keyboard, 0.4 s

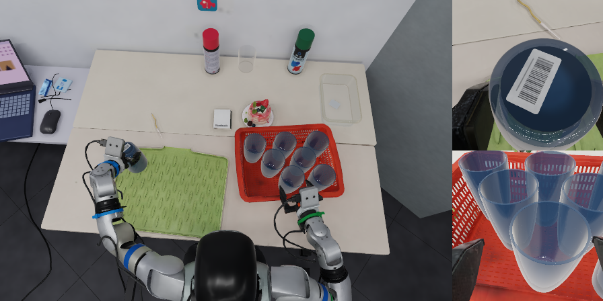R 217 867 250, -22 36 90, 97 2 23, 81. L -322 900 381, 20 63 75, 97 -2 -24, 64. Camera 1015, 0 92 39, 100 0 0

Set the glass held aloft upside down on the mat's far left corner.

L> a1 r1 x16
